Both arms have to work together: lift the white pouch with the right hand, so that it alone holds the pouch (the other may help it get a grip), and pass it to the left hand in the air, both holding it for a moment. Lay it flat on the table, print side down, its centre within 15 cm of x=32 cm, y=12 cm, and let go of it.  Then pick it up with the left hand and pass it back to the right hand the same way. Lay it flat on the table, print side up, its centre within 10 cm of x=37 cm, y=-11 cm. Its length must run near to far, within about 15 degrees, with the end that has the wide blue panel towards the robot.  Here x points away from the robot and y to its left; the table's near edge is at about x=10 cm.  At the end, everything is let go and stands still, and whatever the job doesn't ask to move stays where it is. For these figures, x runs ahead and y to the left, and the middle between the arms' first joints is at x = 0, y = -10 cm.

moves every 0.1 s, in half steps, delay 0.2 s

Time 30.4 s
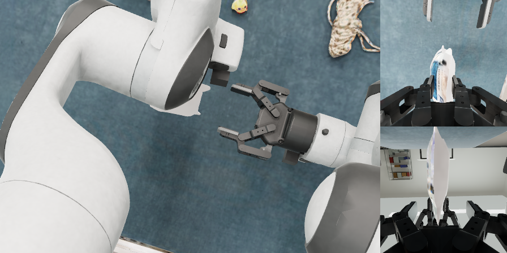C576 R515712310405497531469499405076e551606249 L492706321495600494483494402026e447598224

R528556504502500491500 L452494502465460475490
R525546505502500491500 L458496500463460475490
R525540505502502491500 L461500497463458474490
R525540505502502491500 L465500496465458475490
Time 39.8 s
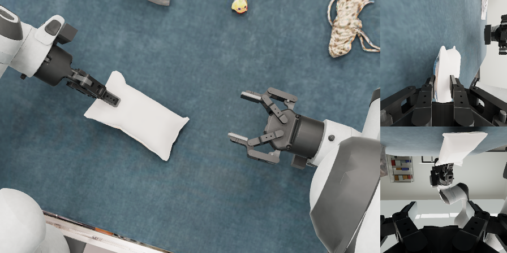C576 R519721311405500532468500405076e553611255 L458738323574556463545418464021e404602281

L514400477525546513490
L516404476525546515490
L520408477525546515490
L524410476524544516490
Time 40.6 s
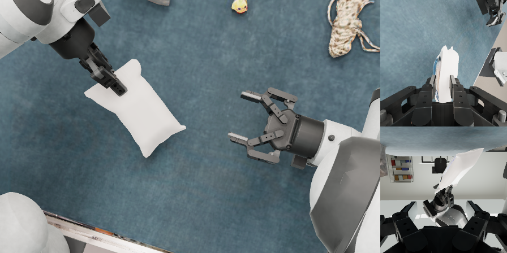C576 R519721311405500532468500405076e553611255 L466717323546580461531445423021e429592254

L547430484524544518490e541506408
L552434485524544518490e531508416
L554440486526542517490
L555448490528542517490
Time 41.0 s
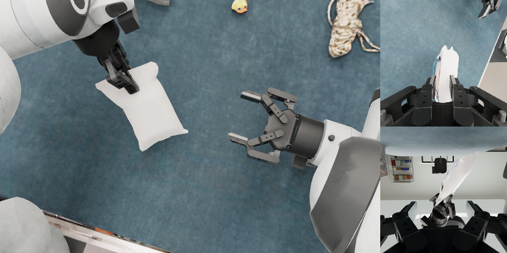C576 R519721311405500532468500405076e553611255 L473711322533588466519459411021e437593242

L556456492528540517490
L556462492529540519490
L558468491529540519490
L556474492527538519490
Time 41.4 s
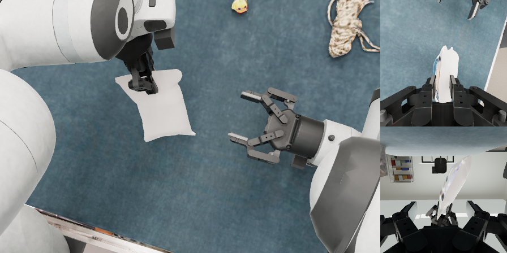C576 R519721311405500532468500405076e553611255 L484706320518596477498477403021e440594231

L540478494519528515490
L534482496516522512490
L527484498514520511490
L523486499512518511490
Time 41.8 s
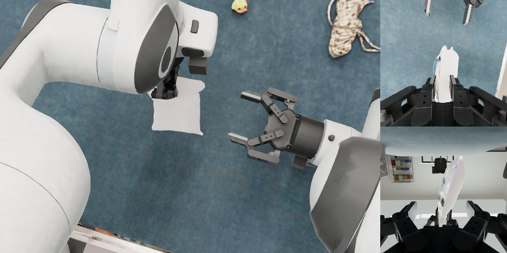C576 R519721311405500532468500405076e553611255 L491704319509599488484490402021e442596225

L520486498509516510490
L518486497507512510490
L516486497507510508490
L514486498507510508490
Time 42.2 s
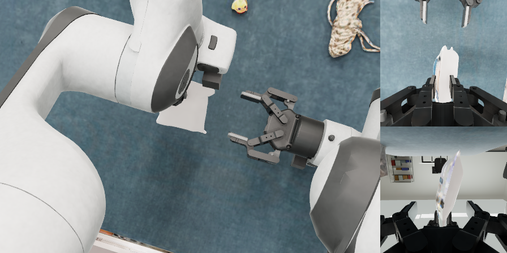C576 R519721311405500532468500405076e553611255 L496705318505600496474497404021e443597222

L516486499507510508490
L512486498507508508490
L508486500502504508490
L502486501e497498503
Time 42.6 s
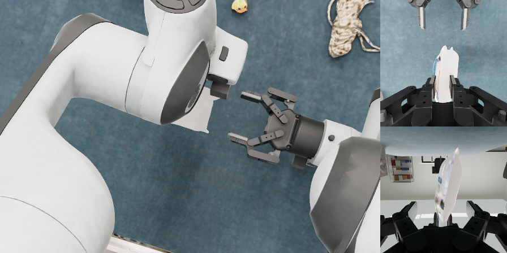C576 R519721311405500532468500405076e553611255 L499705317502600500468501405021e444598220

L499486502
L499484504
L499486502
L501486502
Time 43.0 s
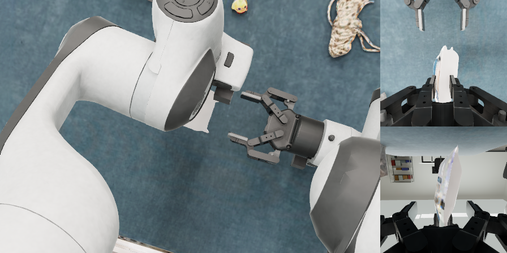C576 R519721311405500532468500405076e553611255 L499705317501600501466502406021e444598219

L500488500496496501490
L499492498496496501490
L501496496
L501500496
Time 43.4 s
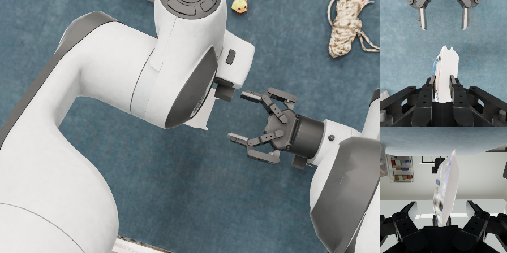C576 R519721311405500532468500405076e553611255 L499703318500600502467502406021e444598220

L501502496
L501504498
hold
hold
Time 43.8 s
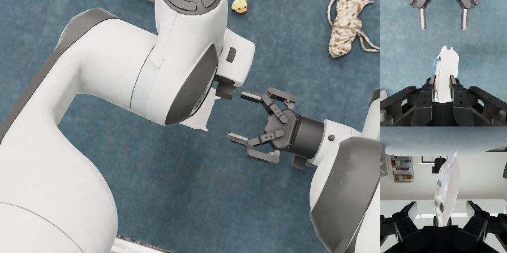C576 R519721311405500532468500405076e553611255 L499703318500600501468500405021e444598220

hold
hold
hold
R492504500495498504500
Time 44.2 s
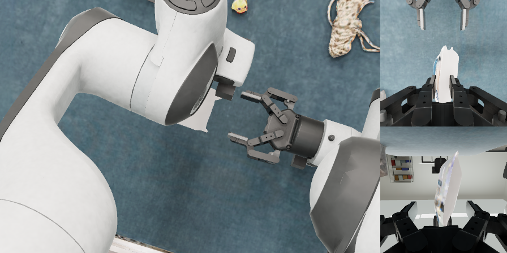C576 R519721311405500532468500405076e553611255 L499703317500600500468500405021e443598220

R482506501489498505500
R461512503479498513500
R444518508472496519500
R426516518474498518500
R419512522479498515500
R436508523486500510500
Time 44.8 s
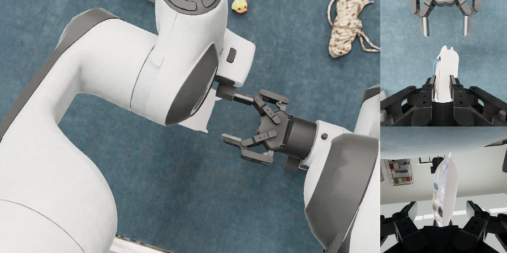C576 R513723310405498530471488405076e552612257 L499703317500600500468500405021e443598220

R446502522493500504500
R459500523
R465500523
R467502522
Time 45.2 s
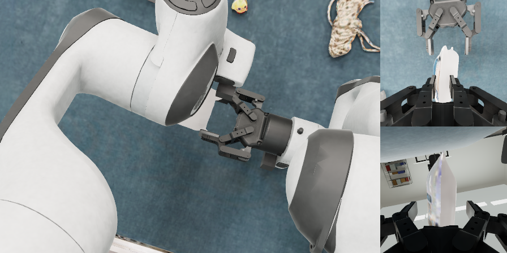C576 R504723312404494528473482405076e549614260 L499703317500600500468500405021e443598220

R470504519
R476506518497504497500
R479506515497504497500
R479506515497504497500
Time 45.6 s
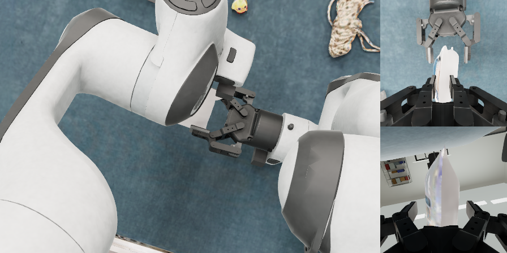C576 R500723314404493528473482405076e547614260 L499703318500600500468500405021e443598220

R477506515497504497500
R477506515496504495500
R481506512496502495460
R486506510496502495460
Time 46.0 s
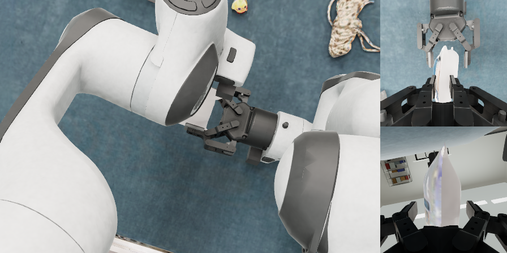C576 R498722315405493529473482405076e546614260 L499703318500600501468500405021e443598220

R493504511496504495460
R495504512497504497460
R495504510497504497460
R492500502497500497460
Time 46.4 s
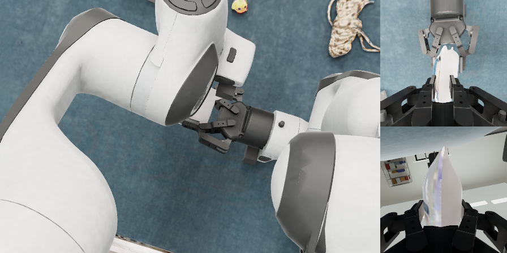C576 R497723315405494529472482406048e546614260 L499703318500600500468500405021e443598220

R492500500498500499462
R494500500498500499463 L504498499
R496498501499500498463 L506496498
R498498501499500498463 L506496498
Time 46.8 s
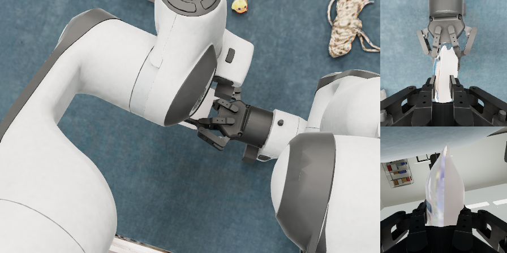C576 R496723316405495530472481406037e546614260 L498704318499600501468500405021e443598220

L508496498
L508496498
L508496498
L507496496
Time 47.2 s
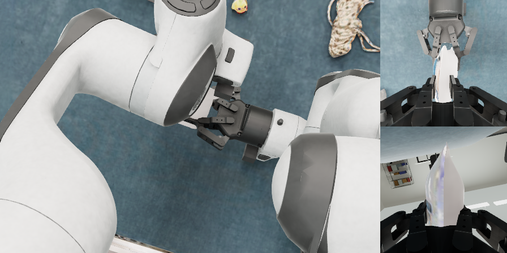C576 R496723316405495530472481406037e546614260 L498704318499600501468501405021e443598220

L507496496
L507496496
L507496496
L507496496
L507496496
L507496496
L507496496
L507496496
R499498498 L507494496498500499540
R501500498 L505494496498500499540
R503502495 L503470497498500499540
R509496495 L489454499498500501540
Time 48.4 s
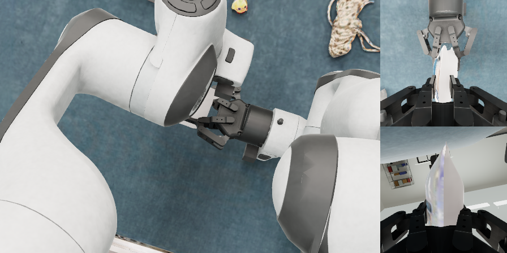C576 R496724316405497530471481406037e546613260 L500703318500600501468501405030e443598220

R518492497509500502490 L467436501497498503540
R522492498514498498490 L451424504497498503538
R526490496519496494490 L441420505497500503529
R525490494519496494490 L445444504497500505521
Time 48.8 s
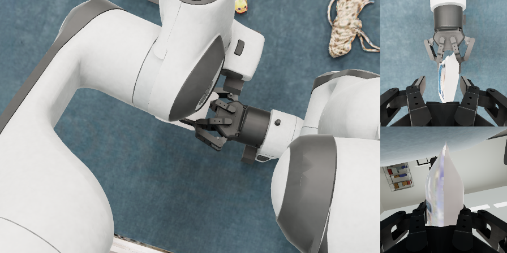C576 R495725316404498529472481406037e546613259 L501693318502600501468502405064e442598217

R530488495524494491490 L431454506498500507512
R532486495530492487490 L417460508498500507500
R534484494535490485490 L403456512498500507500
R530482495530492489490 L414468511498500507500
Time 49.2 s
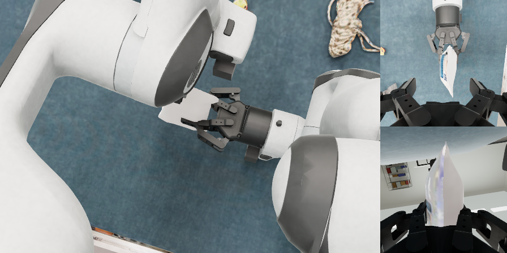C576 R497726315404500527473489404037e546613259 L497682319503600501468502405085e441600212

R530484497531490486490 L408476513496500507500
R532486495537490483490 L399482511497500509500
R532488495535490485490 L401488511497500509500
R534488496540488482490 L417498508496500507500
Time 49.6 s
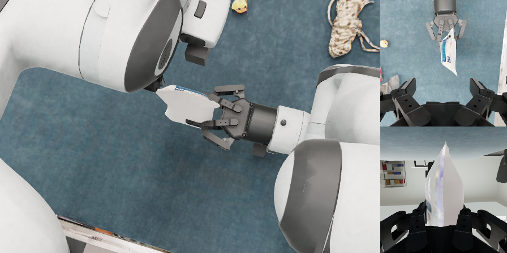C576 R499726315403505524476504403037e546611257 L488675321504600502468503405085e440601209

R536492495546486478490 L434508503496500507500e493500498
R537496497549484475490 L448518499497500509500
R535500498551482474490 L455522497497500509500
R530504497553482474490 L461524495497500509500
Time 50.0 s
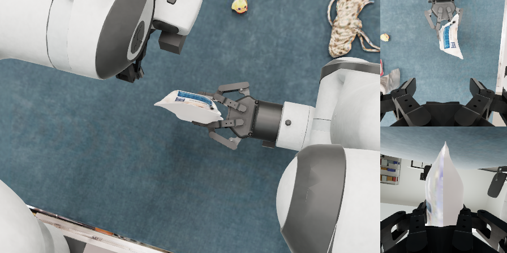C576 R502726315403512521482523404037e546610255 L482672323504600502468503405085e439601209

R527508498553482474490 L463524494496500507500
R522510498552482472490 L461524495496500507500
R520512496552480472490 L461524495496500507500
R515512495552480472490 L467520495496500507500
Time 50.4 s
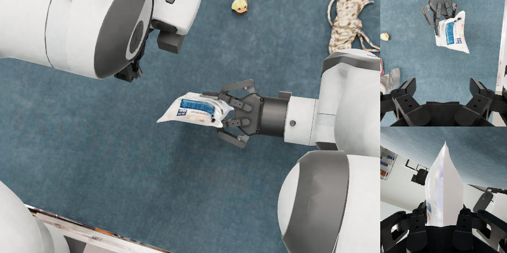C576 R505729316404522518494546412037e546608254 L481672323503600502468503405085e439601209

R515512495550480472490 L478514496
R513512496550480472490 L489506499
R513514494550480472490
R510514491551480474490
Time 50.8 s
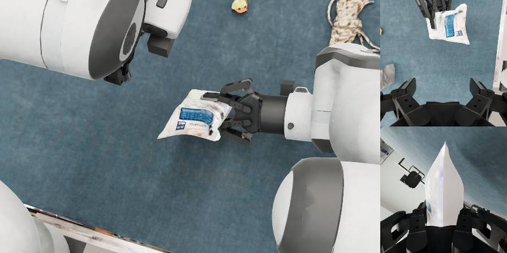C576 R506732317407531517507563423037e544607252 L477675322500600500468500405085e439601209

R509514489551480474490
R507512489551482474490
R506512492551482474490
R503510495553484474490
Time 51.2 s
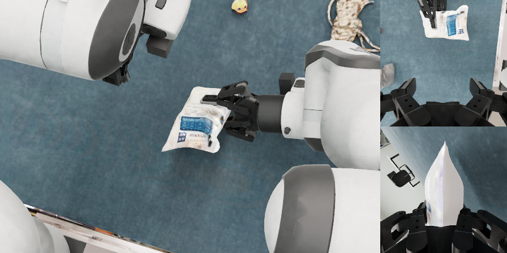C576 R507737317411541518524576440037e543606251 L477675322500600500468500405085e439601209

R499510496553484474490
R499512496551484474490
R498512494551484474490
R499518496540486482490
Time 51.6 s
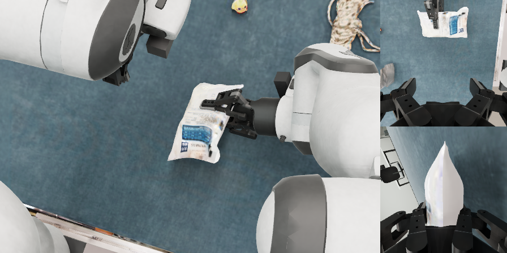C576 R507741317417551522542583464037e540605249 L477675322499600500468500405085e439601209

R501526496532488488490
R501526498521492494490
R504530501514494498490
R505524503511496501490
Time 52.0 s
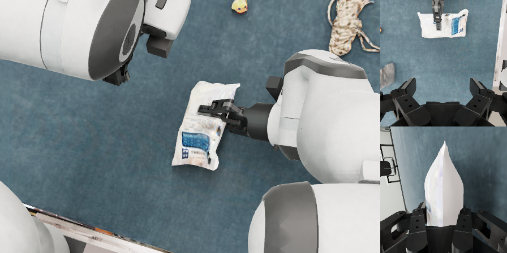C576 R507744316421555526551583478037e539605249 L477675322500600500467500405085e439601209

R504516505509496502490
R510510505507496502525
R514504506507496502525
R543502498507498502525
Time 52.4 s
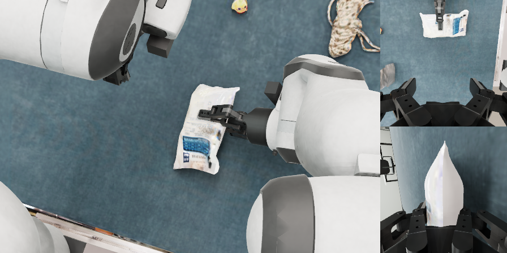C576 R507747315421555526552583480037e539606250 L477675323500600500467500405085e439601209

R572502489507498502518
R592502479507496504509
R602494472507496504500
R600486466508494506500
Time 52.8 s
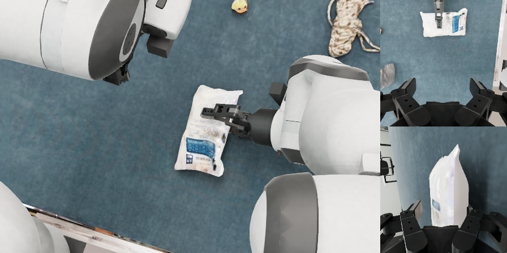C576 R513748314422557527553582479062e541606250 L477675322500600500467500405085e439601209

R588480465507494508500
R564462468507494508523
R543450475507494508523
R525444478506492507519
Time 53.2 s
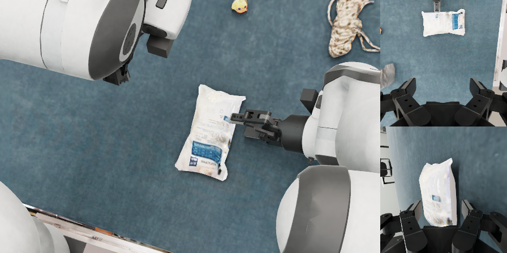C576 R526747312422557528553582479064e545605249 L477675322500600500467500405085e439601209

R515446479504494507510
R511450480502494508500
R510458478500496508500
R512464478500496508500
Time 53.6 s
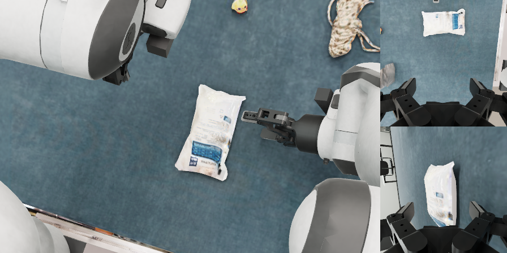C576 R530741311422556528553583482085e547602244 L477675323500600500468500405085e439601209

R512468478500496508500
R513470480500496508500
R513470480500496508500
R511474480500496508500
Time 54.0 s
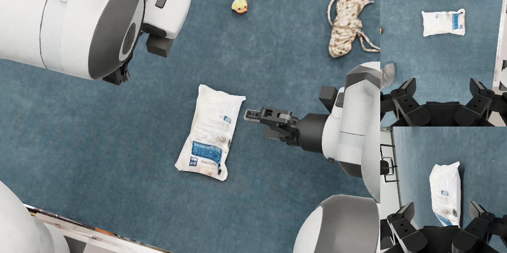C576 R531738310422556528553583482084e547600241 L477675323500600500468500405085e439601209

R509480481498498509500
R507484481498498509500
R505488482498496509500
R505490482500496508500
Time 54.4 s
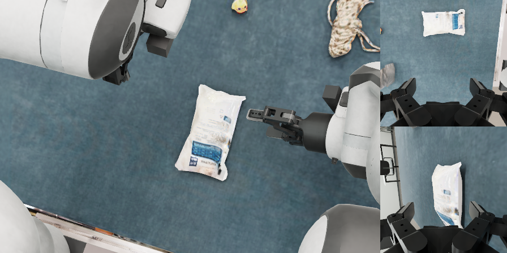C576 R532736310422556528553583482084e547599239 L477675323500600500468500405085e439601209

R506490484500496508500
R506492486500498506500
R503494491
R501496496
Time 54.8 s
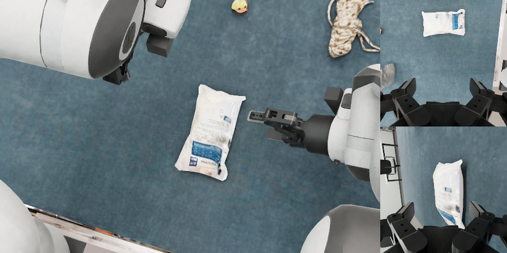C576 R533735308421554528551584482084e547599239 L477675323500600500468500405085e439601209

hold
hold
hold
hold
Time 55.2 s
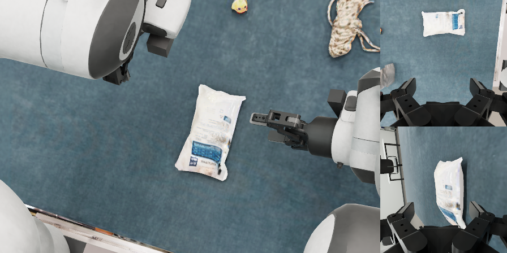C576 R533734307420553527550585482084e548599239 L477675323500600500467500405085e439601209

hold
hold
hold
hold
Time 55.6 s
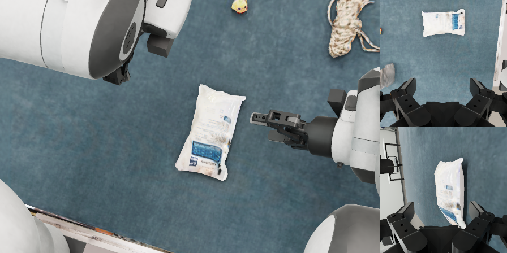C576 R533734308420553527550585483084e548599238 L477675323500600500467500405085e439601209

hold
hold
hold
hold
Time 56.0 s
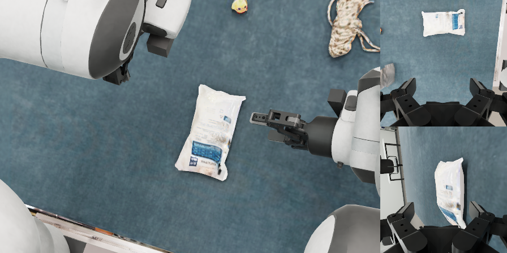C576 R533734308420553527550585483084e548599238 L477675323500600500467500405085e439601209

hold
hold
hold
hold
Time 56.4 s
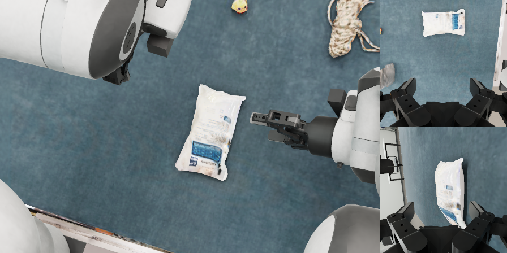C576 R533734308420553527550585483084e548599238 L477675323500600500467500405085e439601209

done
